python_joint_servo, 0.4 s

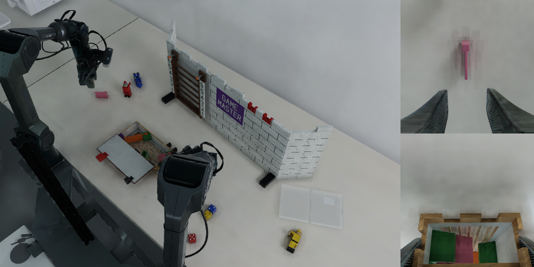R joints 31 116 -53 78 39 51, 261 2 31, -3 68 -73, -100 -5 0, 84. L joints 25 101 -64 0 59 71, 283 437 88, 0 1 -100, -71 -71 0, 37. Camera -108 -512 1010, 43 43 -79, 70 -71 -1
right.servo_j([0.536, 2.024, -0.920, 1.368, 0.689, 0.896])
right.gripper.move(0.084)
left.servo_j([0.432, 1.762, -1.113, -0.003, 1.025, 1.247])
left.gripper.move(0.037)

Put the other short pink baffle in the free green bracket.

right.gripper.move(0.043)
left.servo_j([0.416, 1.835, -1.053, -0.004, 0.893, 1.250])
left.gripper.move(0.038)
